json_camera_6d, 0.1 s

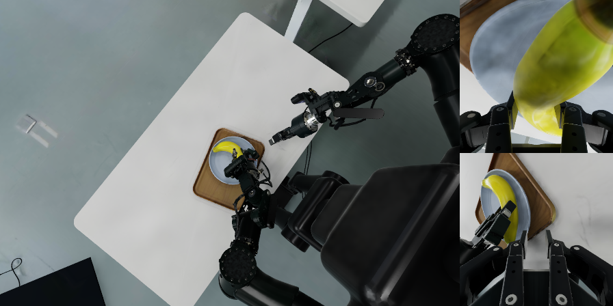R 169 -46 814, -54 33 78, 75 -25 62, 28. L 36 5 878, -19 -49 85, -75 63 20, 41. Camera 909, 1 -12 -99
{"right": {"position": [0.169, -0.046, 0.814], "rotation": [-0.393, -0.913, 0.111, 0.745, -0.245, 0.620], "gripper": 0.028}, "left": {"position": [0.036, 0.005, 0.878], "rotation": [0.634, 0.601, 0.486, -0.750, 0.632, 0.196], "gripper": 0.041}}

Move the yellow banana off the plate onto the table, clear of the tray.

{"right": {"position": [0.169, -0.047, 0.814], "rotation": [-0.393, -0.913, 0.112, 0.745, -0.245, 0.620], "gripper": 0.028}, "left": {"position": [0.035, 0.004, 0.860], "rotation": [0.634, 0.603, 0.484, -0.749, 0.634, 0.191], "gripper": 0.000}}
